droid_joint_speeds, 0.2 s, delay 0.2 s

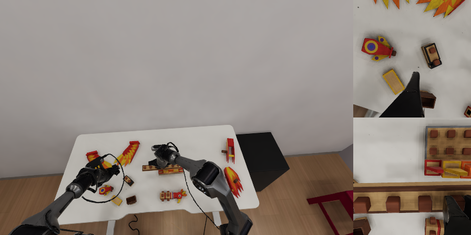R joints 43 124 -91 -4 50 43, 339 8 152, 12 9 -99, 4 -100 -9, 13. L joints -9 78 -39 4 32 -41, 284 268 213, 35 -4 -94, 43 -88 20, 72. Camera -61 -56 1073, 63 -4 -77, -8 -100 -1

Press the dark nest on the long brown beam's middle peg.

[-0.20, 0.22, -0.35, 0.03, 0.20, -0.16, 1.00, -0.15, 0.02, 0.11, -0.43, -0.20, 0.43, 0.28]
